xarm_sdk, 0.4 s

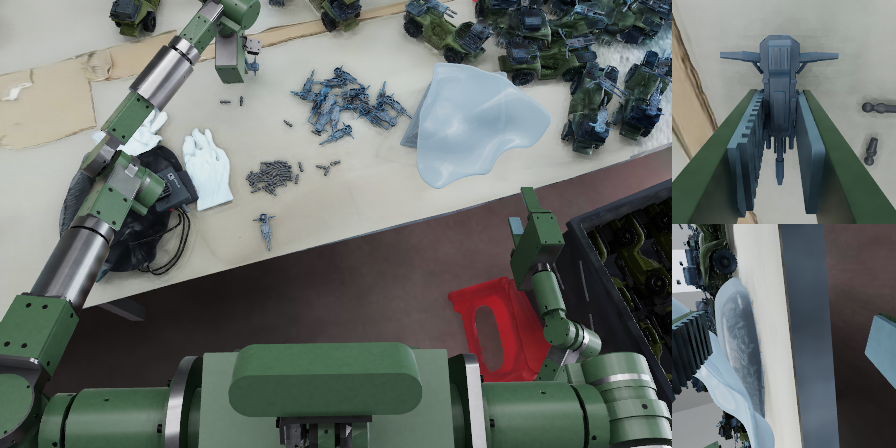R 400 -399 15, 93 0 -37, -37 3 -93, 86. L 720 176 49, 14 -4 -99, -99 0 -14, 16. Camera 20 -3 1099, 31 -2 -95, -2 -100 1
right.set_servo_cartesian([399.5, -399.4, 15.5, -111.6, 1.5, -90.4])
right.set_gripper_position(850)
left.set_servo_cartesian([719.8, 175.8, 49.2, -171.9, -2.3, -90.1])
left.set_gripper_position(157)

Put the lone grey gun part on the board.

right.set_servo_cartesian([399.5, -399.5, 15.4, -111.6, 1.5, -90.4])
left.set_servo_cartesian([727.1, 176.0, 17.8, -170.6, -2.9, -90.0])
left.set_gripper_position(0)
